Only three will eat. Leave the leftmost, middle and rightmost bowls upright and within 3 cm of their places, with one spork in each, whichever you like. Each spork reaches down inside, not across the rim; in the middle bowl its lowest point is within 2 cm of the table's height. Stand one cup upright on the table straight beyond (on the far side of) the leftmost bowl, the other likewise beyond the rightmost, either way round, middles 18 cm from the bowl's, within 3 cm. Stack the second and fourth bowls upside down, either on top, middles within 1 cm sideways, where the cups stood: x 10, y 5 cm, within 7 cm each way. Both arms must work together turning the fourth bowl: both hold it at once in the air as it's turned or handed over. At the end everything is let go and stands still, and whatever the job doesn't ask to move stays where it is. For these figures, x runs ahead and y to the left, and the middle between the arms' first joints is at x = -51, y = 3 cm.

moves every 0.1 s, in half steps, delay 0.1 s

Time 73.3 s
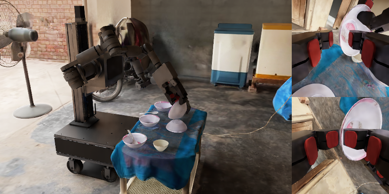C520 R561656634550577461456561565002e455566631 L565672655514513402409463482043e505669815

L501500496500498500517
L501500496
L502500495500500500507
L502502495500500500512
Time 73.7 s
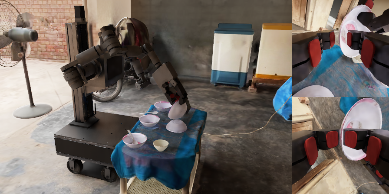C520 R561656634550577461456561565002e455566631 L566672654514513402409464482051e505669814

L499502496
L499500496500500500464
L501500496500500500460
L501500496500500500496
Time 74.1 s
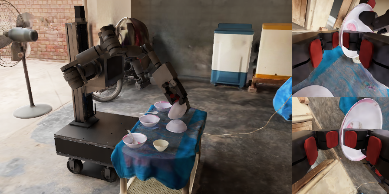C520 R560656635550578462456561566002e455566631 L566673653515513402409463481008e505669813

hold
hold
hold
hold
